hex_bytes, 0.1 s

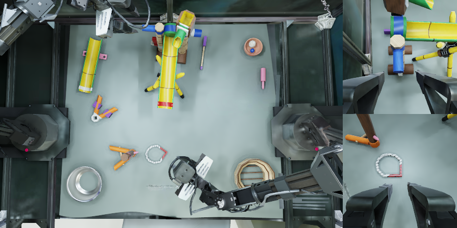R 22 787 -106, -57 72 40, 58 2 81, 22. L -103 636 314, 66 75 -5, -12 4 -99, 42. Camera 854, 0 100 7, 100 0 0

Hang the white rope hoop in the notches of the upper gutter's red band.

7FB7FF845800800800A3780080080080080080050A
